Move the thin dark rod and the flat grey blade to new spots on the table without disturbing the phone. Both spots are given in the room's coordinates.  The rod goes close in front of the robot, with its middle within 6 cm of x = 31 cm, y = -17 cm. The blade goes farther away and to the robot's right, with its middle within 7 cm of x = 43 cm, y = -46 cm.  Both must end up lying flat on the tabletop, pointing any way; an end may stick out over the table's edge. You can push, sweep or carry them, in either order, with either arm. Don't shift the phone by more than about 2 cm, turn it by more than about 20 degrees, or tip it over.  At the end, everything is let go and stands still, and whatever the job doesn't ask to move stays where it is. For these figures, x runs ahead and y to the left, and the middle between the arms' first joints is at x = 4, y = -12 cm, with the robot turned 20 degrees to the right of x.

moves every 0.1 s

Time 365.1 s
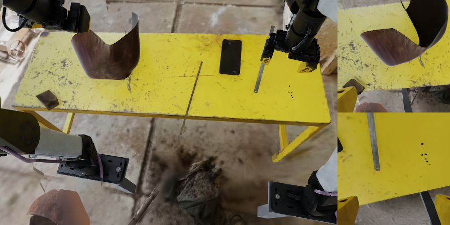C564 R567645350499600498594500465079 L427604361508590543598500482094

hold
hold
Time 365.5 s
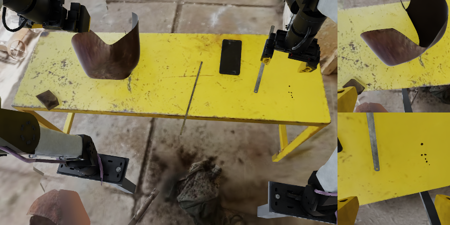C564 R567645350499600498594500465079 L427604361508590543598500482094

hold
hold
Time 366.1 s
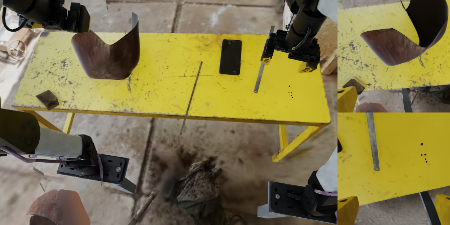C564 R567645350499600498594500465079 L427604361508590543598500482094

done
